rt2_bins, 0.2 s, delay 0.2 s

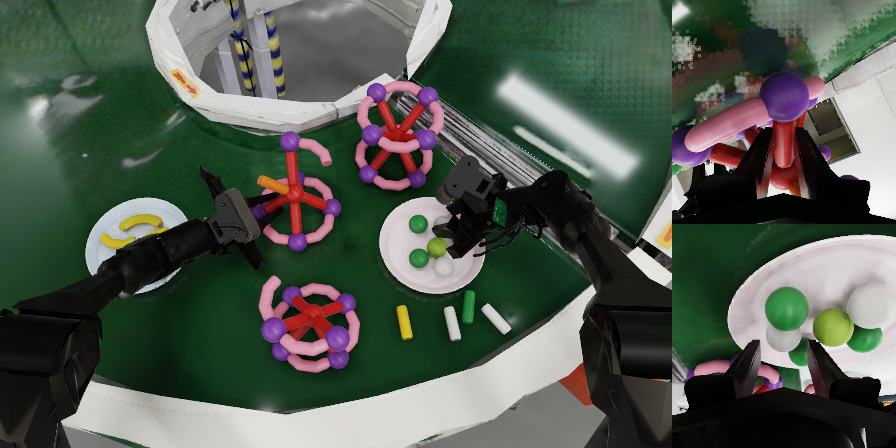R 440 -224 39, 33 45 -83, -79 61 2, 43. L 486 61 47, 58 -74 -35, 79 42 44, 17. Camera 52 -24 838, 44 -2 -90, -6 -100 -1

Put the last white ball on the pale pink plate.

0 129 127 133 128 125 127 129 128 128 128 128 128 128 255
